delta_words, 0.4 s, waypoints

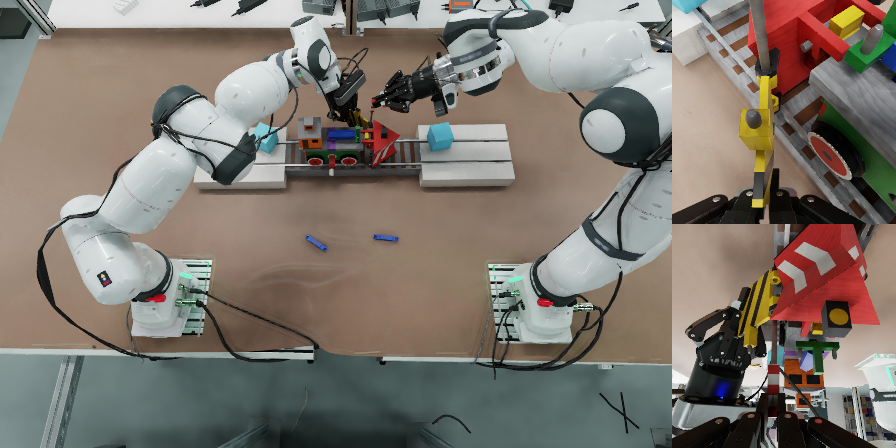R 100 922 724, -87 50 -3, 4 1 -100, 11. L 30 1087 770, 39 87 -31, -63 1 -78, 5. Camera 1157, -2 93 36, 100 2 0

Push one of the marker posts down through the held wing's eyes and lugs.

R left 2 down 17 away 1 cw 1 close 11 L left 1 up 1 close 5
